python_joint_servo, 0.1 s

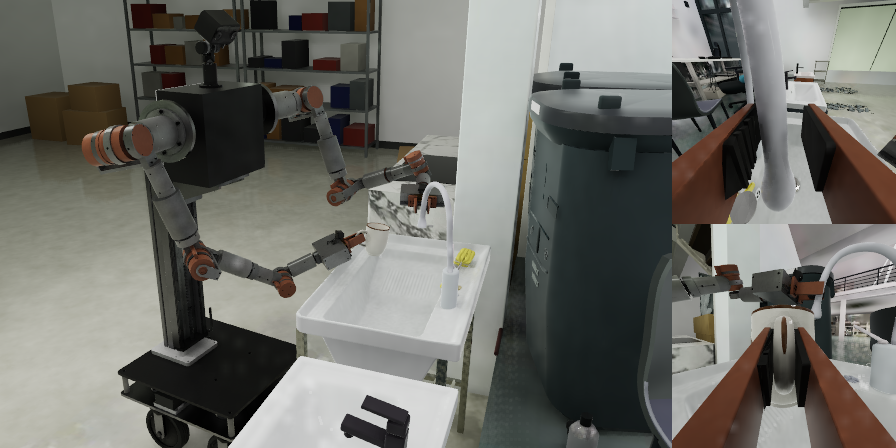R joints -76 106 53 -41 5 -51 -9, 514 156 112, 65 68 35, 72 -70 2, 12. L joints -107 -83 81 -96 -80 70 62, 695 227 220, 35 -93 -10, -94 -35 0, 29. Torso joints 568. Base. Camera 1313 -1435 808, -46 82 -34, 87 49 0
right.servo_j([-1.334, 1.855, 0.930, -0.711, 0.084, -0.889, -0.161])
right.gripper.move(0.012)
left.servo_j([-1.863, -1.451, 1.417, -1.674, -1.399, 1.221, 1.088])
left.gripper.move(0.029)
torso.move(0.568)
base.move(0.000, 0.000, 0.000)

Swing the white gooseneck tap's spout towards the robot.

right.gripper.move(0.000)
left.servo_j([-1.791, -1.520, 1.455, -1.807, -1.281, 1.160, 1.006])
left.gripper.move(0.027)
base.move(0.000, 0.000, 0.001)
